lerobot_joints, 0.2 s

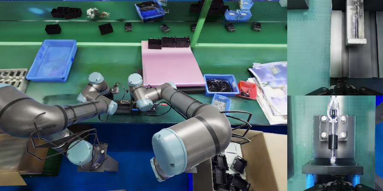R joints 113 -87 127 -130 -90 -67, 334 5 85, 0 0 -100, -100 -1 0, 0. L joints 62 -88 140 -146 -97 -119, 379 191 38, 0 -14 -99, -100 -1 1, 0. Camera -122 -46 1039, 49 1 -87, 1 -100 0
{"right_j1.pos": 113.1, "right_j2.pos": -87.4, "right_j3.pos": 127.4, "right_j4.pos": -130.1, "right_j5.pos": -90.2, "right_j6.pos": -67.4, "right_grip.pos": 0, "left_j1.pos": 61.7, "left_j2.pos": -87.6, "left_j3.pos": 139.6, "left_j4.pos": -145.6, "left_j5.pos": -96.9, "left_j6.pos": -119.0, "left_grip.pos": 0}

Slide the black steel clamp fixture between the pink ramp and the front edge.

{"right_j1.pos": 112.6, "right_j2.pos": -87.8, "right_j3.pos": 127.9, "right_j4.pos": -129.9, "right_j5.pos": -90.3, "right_j6.pos": -67.8, "right_grip.pos": 0, "left_j1.pos": 61.3, "left_j2.pos": -87.8, "left_j3.pos": 139.2, "left_j4.pos": -145.2, "left_j5.pos": -96.9, "left_j6.pos": -119.5, "left_grip.pos": 0}
